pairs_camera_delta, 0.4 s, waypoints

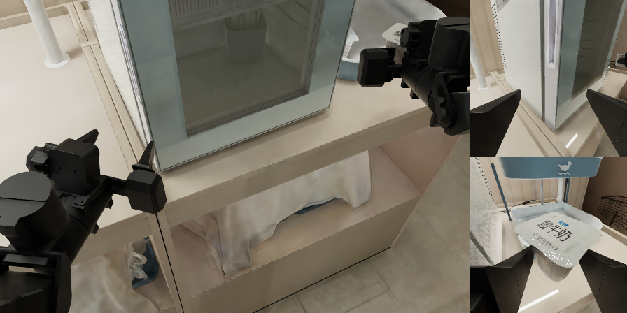R 302 -189 760, -3 -55 84, 100 -3 1, 52. L -165 -20 602, 28 -72 64, 96 20 -19, 86. Camera 615, 0 -63 -77

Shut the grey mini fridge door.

R: position x=+38 y=+17 z=+78 rotation rx=+0.2 ry=+3.7 rz=+4.6 grip=-4 | L: position x=+0 y=+0 z=+0
